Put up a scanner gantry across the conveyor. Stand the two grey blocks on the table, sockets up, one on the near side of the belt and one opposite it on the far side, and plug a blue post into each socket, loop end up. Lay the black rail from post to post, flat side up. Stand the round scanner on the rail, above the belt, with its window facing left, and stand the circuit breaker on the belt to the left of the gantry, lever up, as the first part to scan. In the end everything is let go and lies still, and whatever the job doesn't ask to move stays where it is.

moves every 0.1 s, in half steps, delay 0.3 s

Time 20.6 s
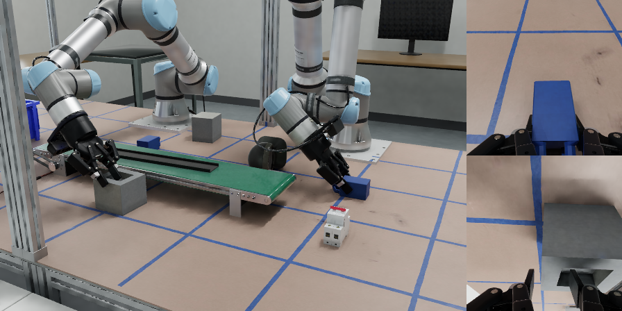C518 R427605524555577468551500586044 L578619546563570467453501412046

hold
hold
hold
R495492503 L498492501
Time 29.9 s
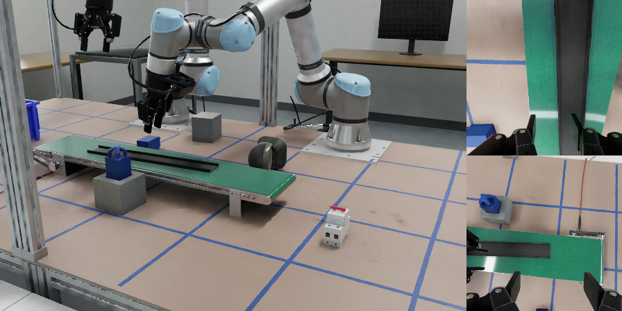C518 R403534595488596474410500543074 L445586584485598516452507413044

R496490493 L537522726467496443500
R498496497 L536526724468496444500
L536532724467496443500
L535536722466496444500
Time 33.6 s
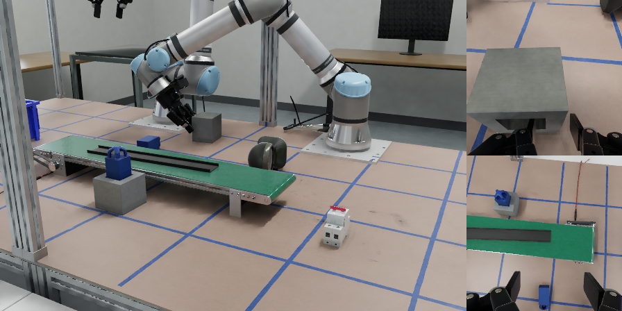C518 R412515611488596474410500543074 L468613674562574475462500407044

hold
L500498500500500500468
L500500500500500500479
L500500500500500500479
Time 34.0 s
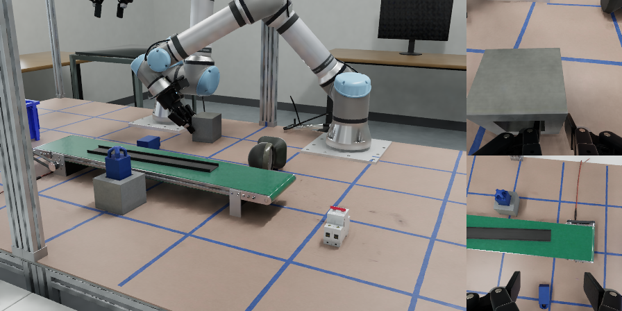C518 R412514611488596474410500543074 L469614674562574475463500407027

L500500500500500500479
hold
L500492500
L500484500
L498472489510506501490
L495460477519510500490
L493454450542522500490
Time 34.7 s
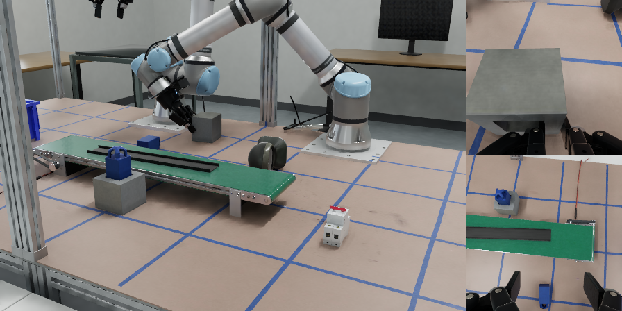C518 R412515611488596474410500543074 L469613673562574475463500407022

L493450427563534499490
L490458396585548502490
L487466372605560506490
L484474355618570513490
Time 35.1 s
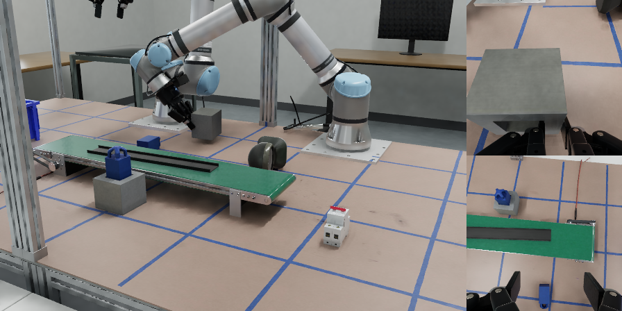C518 R412515611488596474410500543074 L468609671562576479459508409022

L485478345624574518490
L484480339627578528490
L483480334629580534490
R502510503 L481480331629582546490
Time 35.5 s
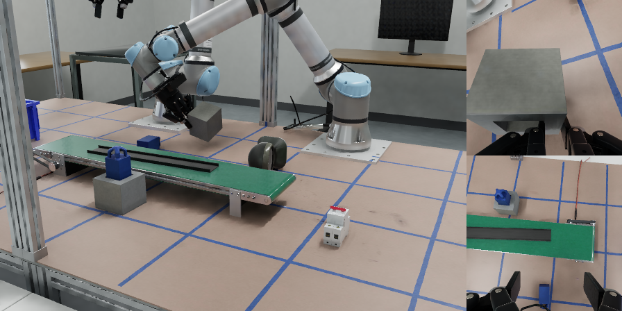C518 R412515611488596474410500543074 L467604655557582501438544435022

R505520509 L482480328630584552490
R513548520 L480478325629582562490
R521574534 L480480322629582569490
R530610550 L482482333620576570490
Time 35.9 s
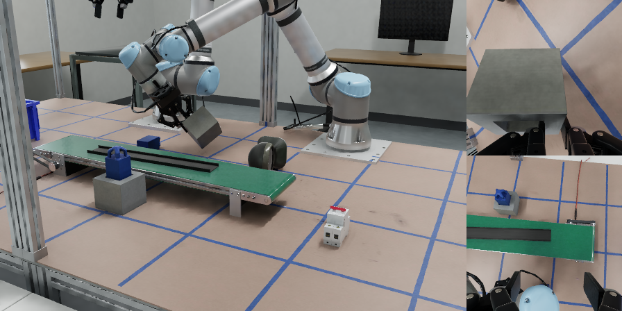C518 R412515611488596474410500543074 L465602639552582522421557476022

R536638563 L483484342611568571490
R542662573 L487486367591554561490
R546678580 L490490396572540552490
R549686585 L493496431547526535490
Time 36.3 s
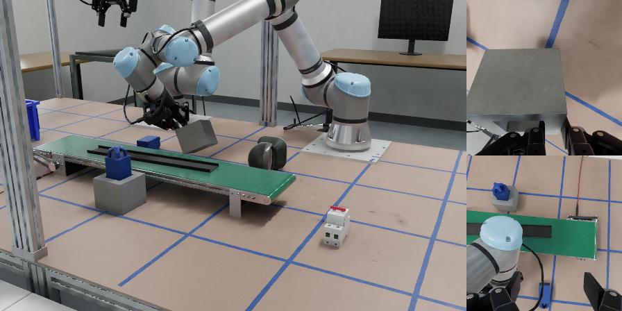C518 R414523615488596474410500543074 L463600621545577546411537525022

R550692586 L497500460527514521490
R551694588 L496502479513508511490
R551694588 L498504489506504506490
R551696588 L499504494
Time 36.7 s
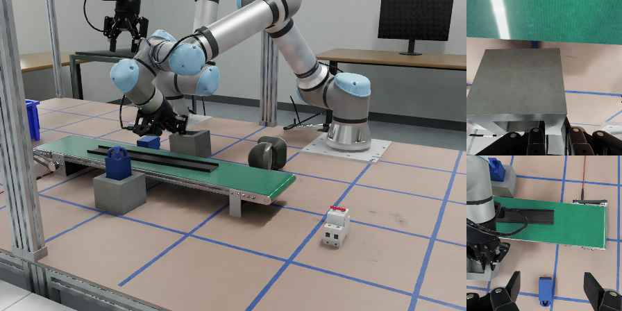C518 R420546625488596474409500543074 L462598607538568563413504549022

R551694588 L499504498
R551692588 L499504498
R551690588
R546672580
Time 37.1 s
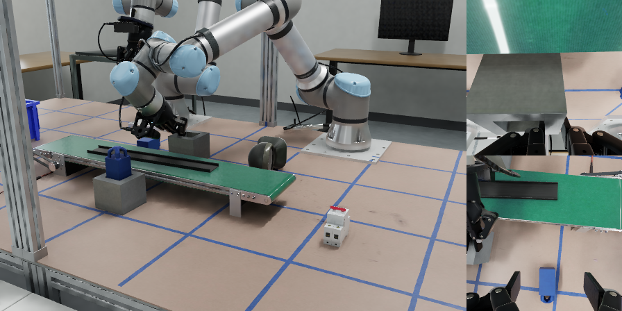C518 R426569635488596474409500543074 L461598606538567564414500551022

R542654573
R533622557
R525594545
R517560532
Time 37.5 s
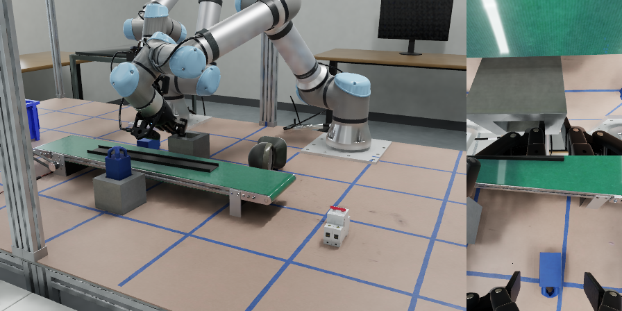C518 R431591644488596473409500543074 L461598606538567564414500551022

R510536520
R507520512
R504510507
R502506503
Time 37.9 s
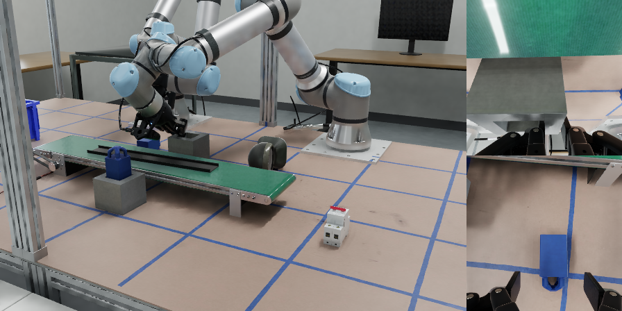C518 R434600649488596473409500543074 L461598606538567564414500551022

R502504503
hold
hold
hold
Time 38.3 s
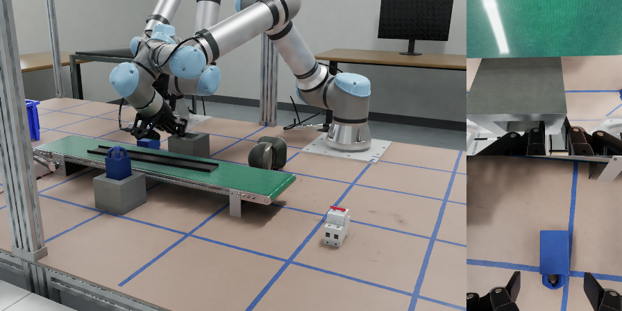C518 R434602650488596474410500543074 L461598606538567564414500551022

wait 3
R498508497 L501504502
R495518496 L500510500
R489540490 L500522500
R486562488 L498532501
R483574484 L498536501
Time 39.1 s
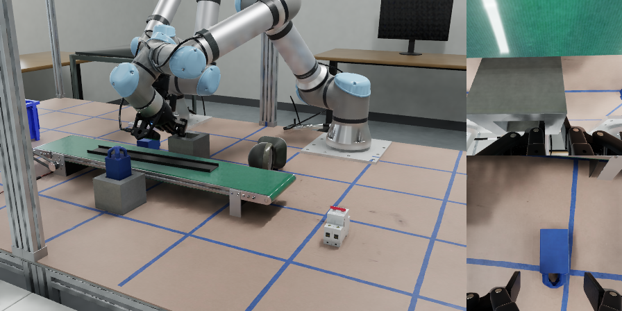C518 R434603650488596474410500543074 L461599606538567564414500551022

R482580483498498501500 L499538503
R485572483 L500532500
R489564486 L500526500
R493548488 L500518500500500500523
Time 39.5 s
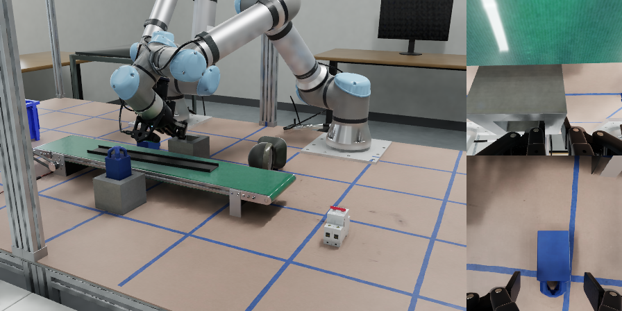C518 R433610648488596474410500543074 L461602606538568563414500551022

R495536491 L500514500500500500523
R497522495 L500510500500500500523
R498514497 L500508500500500500523
R499508498500500500460 L500506500500498500519
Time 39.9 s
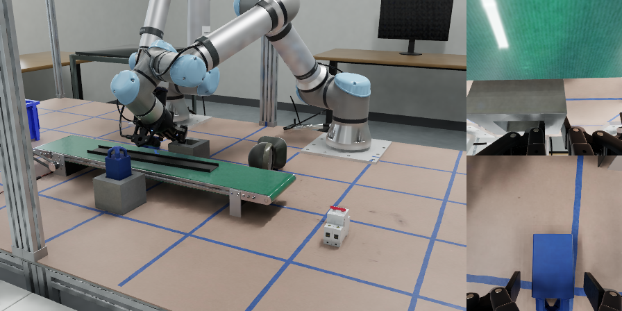C518 R431617647487595473410500543074 L461604606538568563414500551022

R499506498500500500460 L500506500
R499504498500500500460 L500504500
hold
R500500500500500500460
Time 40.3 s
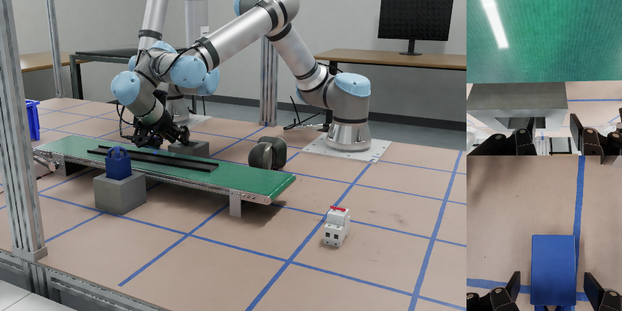C518 R431619646487595473409500543074 L461604606537568563414500551045

R500500500500500500460
R500500500500500500460
R500500500500500500460
R500500500500500500460
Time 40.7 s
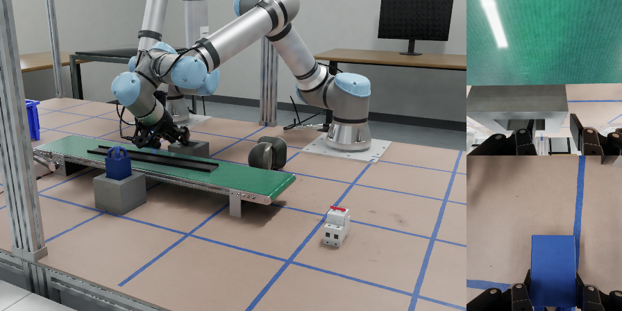C518 R431619646487595473409500543046 L461605606537568564414500550045

R500492500 L497494495
R502482499500498500490 L493486488
R506460491499486505490 L483472473500506504500
R511438484496474512490 L474460457499510510500
R521414469492450526490 L462452441497522525530
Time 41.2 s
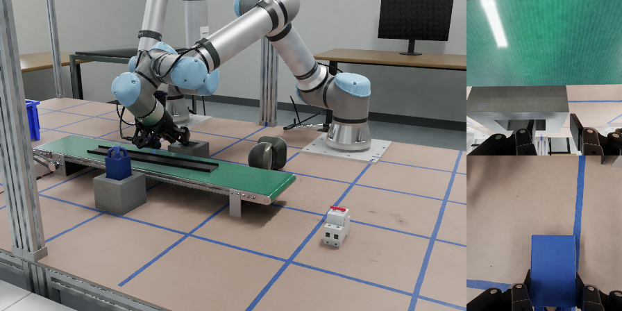C518 R431619646488596473409500543046 L461605606537568564413500550045

R530396456491430538490 L455446429494534541530
R540388443490408553490 L446448423490554560530
R548384433490392565490 L442454421485570575530
R553392426494382574490 L438454418481588584518
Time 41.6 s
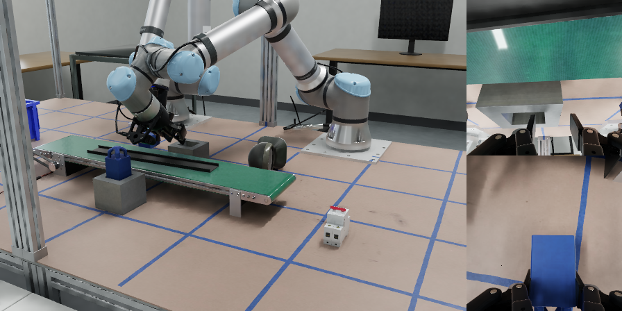C518 R432613645486595471406496533046 L458601602536569562416496553045

R557398421494378583490 L437456419476598587500
R558408418498380588490 L438460421472608585500
R559418417499382594490 L436460422467614581500
R559428417502386599490 L436460422462618572500
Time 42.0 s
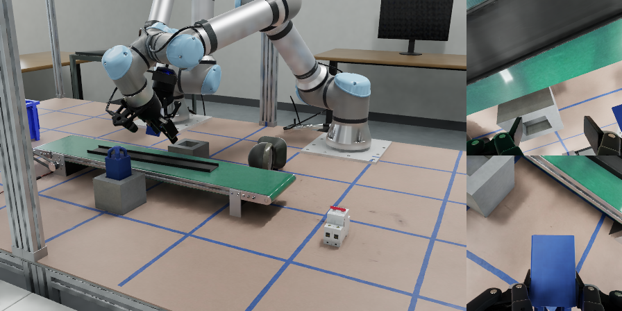C518 R438600637478589460404473493046 L452596592530581550436478574074

R560436419505390605490 L436460422458622565500
R560446419508394610490 L442462428456614555500
R560454419511398615490 L446464435457606545500
R560464419514404618490 L457470449464584534500
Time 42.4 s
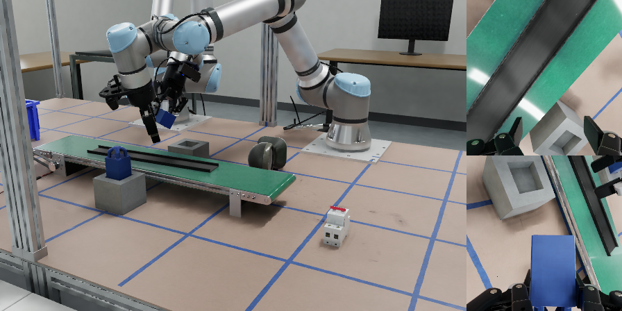C518 R445589626469577444441438448046 L444592581515596525491476597074

R561470420516410622490 L467474461472564524500
R561482420520416626490 L478480476481542514500
R561490420522422627490 L487486487489526509500
R563502422524428631490 L493490493493514504500
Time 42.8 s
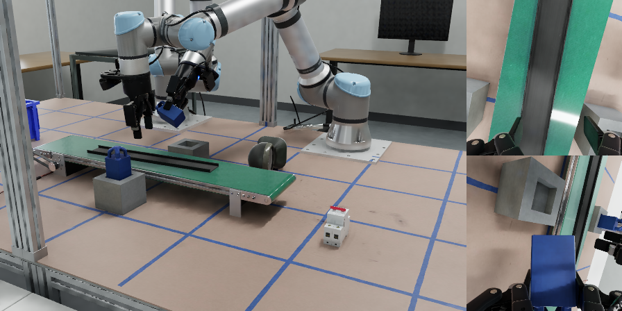C518 R452584617461563432501427431046 L438589574503600505534494594074

R561512423525434633490 L496492498497506502500
R556522431524444624490 L497492499
R550528437521454616490 L498492501
R540526450519466592490 L498492501
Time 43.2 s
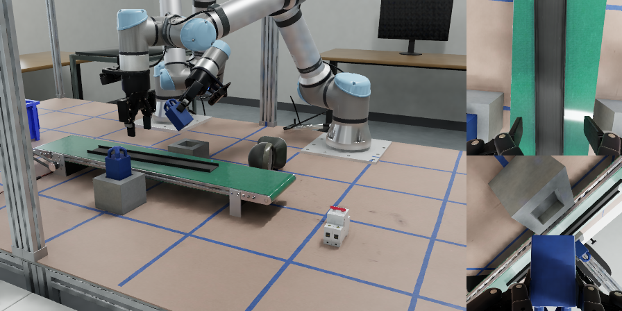C518 R459583608456549425552445434046 L436588572500600501543499590074

R531522462513476572490 L498494501
R520516476509486546490 L498496501
R512510486505492527490
R507504493502496515490
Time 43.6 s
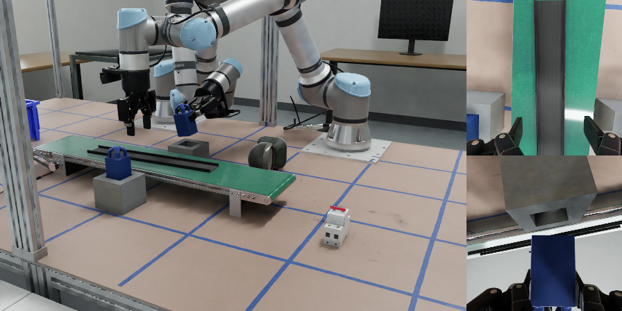C518 R465587599452533418584488446046 L436587572500600500544500590074

R504502495500498507490
hold
hold
hold
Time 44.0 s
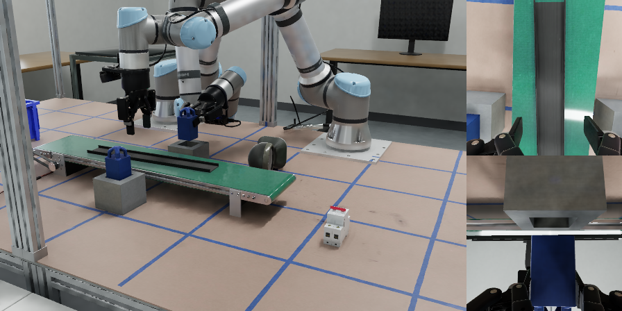C518 R466588598452529417586498449046 L436587572500600500544500590074

hold
hold
hold
R498502501 L502512499
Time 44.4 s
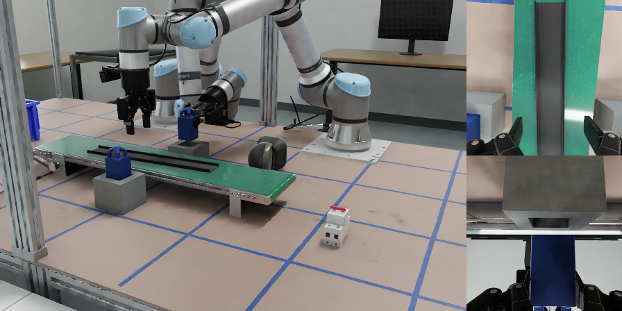C518 R467588598452528417586499449046 L436587572500600500544500590074

R499506503 L502520499
R499512503 L502546499
R499520503502500499490 L502570499
R499524503 L502584499
R499528503 L502590499500502500500
R499528503 L502582499
R499528503 L502574499
